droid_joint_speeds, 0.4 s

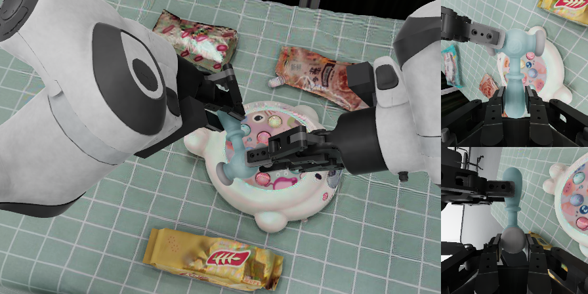R joints 13 3 -3 -143 70 115 -108, 391 0 195, -17 83 -53, 28 -47 -84, 30. L joints -54 -11 34 -154 -61 161 143, 440 69 193, 26 -50 -83, -41 72 -56, 26. Camera 95 -20 842, 42 11 -90, 26 -97 0

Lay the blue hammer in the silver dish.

[0.00, 0.00, 0.00, 0.00, 0.00, 0.00, 0.00, 1.00, -0.01, 0.00, 0.01, 0.00, -0.02, -0.01, 0.00, 1.00]
